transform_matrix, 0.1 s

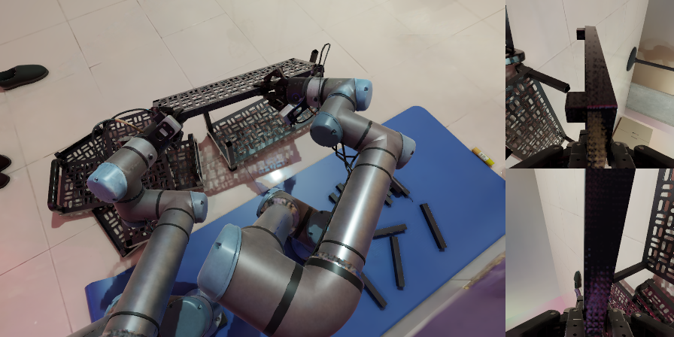R 450 -269 369, 77 48 -42, -51 7 -86, 22. L 486 -19 370, 58 -71 -40, 51 -7 86, 22. Camera -2 24 1003, 34 -20 -92, -51 -86 0
right matrix: 0.386 -0.509 0.770 0.450 -0.872 0.071 0.484 -0.269 -0.301 -0.858 -0.417 0.369; gripper: 0.022
left matrix: 0.635 0.510 0.580 0.486 0.702 -0.070 -0.708 -0.019 -0.321 0.857 -0.402 0.370; gripper: 0.022

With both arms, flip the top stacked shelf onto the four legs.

right matrix: 0.412 -0.446 0.795 0.442 -0.872 0.061 0.486 -0.289 -0.266 -0.893 -0.364 0.359; gripper: 0.000
left matrix: 0.651 0.449 0.613 0.476 0.706 -0.059 -0.706 -0.040 -0.281 0.892 -0.355 0.359; gripper: 0.000
